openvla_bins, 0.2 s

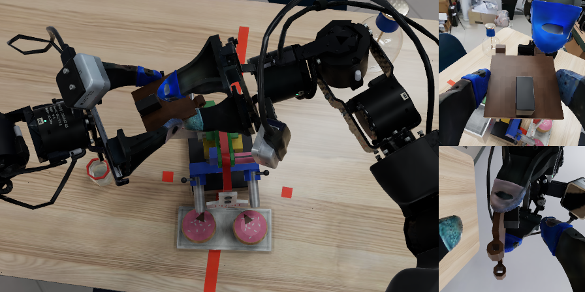R -51 -43 589, -95 29 12, -22 -34 -91, 75. L -61 -53 594, 90 -29 32, 40 83 -39, 63. Camera 895, 0 -32 -95

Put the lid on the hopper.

142 127 130 128 131 129 255 114 121 137 124 114 115 138
